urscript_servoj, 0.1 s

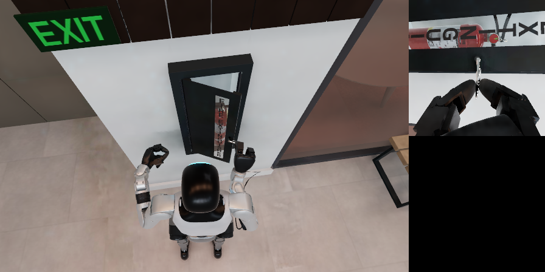R joints 8 -16 17 -28 -67 28 -52, 290 -162 992, 99 7 -13, 13 -4 99, 4, tips -10 83 129, -9 93 125, -48 46 59. L joints 3 26 19 -19 -28 32 -25, 269 153 946, 12 -99 8, 99 12 0, 0, tips -1 80 121, 1 87 128, 45 45 60. Camera -199 -20 1946, 48 1 -87, -2 -100 -2
servoj([0.1345, -0.2811, 0.2898, -0.4874, -1.1621, 0.4881, -0.9095]) # right
rq_move(244) # right
set_thumb([-0.010, 0.083, 0.129]) # right
set_index([-0.009, 0.093, 0.125]) # right
set_middle([-0.048, 0.046, 0.059]) # right
servoj([0.0562, 0.4485, 0.3332, -0.3311, -0.4898, 0.5628, -0.4316]) # left
rq_move(255) # left
set_thumb([-0.001, 0.080, 0.121]) # left
set_index([0.001, 0.087, 0.128]) # left
set_middle([0.045, 0.045, 0.060]) # left

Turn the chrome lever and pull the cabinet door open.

servoj([0.1688, -0.2544, 0.3233, -0.5151, -1.2259, 0.5345, -0.8953]) # right
rq_move(255) # right
set_index([-0.009, 0.094, 0.125]) # right
servoj([0.0795, 0.4575, 0.3699, -0.3103, -0.5091, 0.5507, -0.4588]) # left
set_thumb([-0.001, 0.081, 0.121]) # left
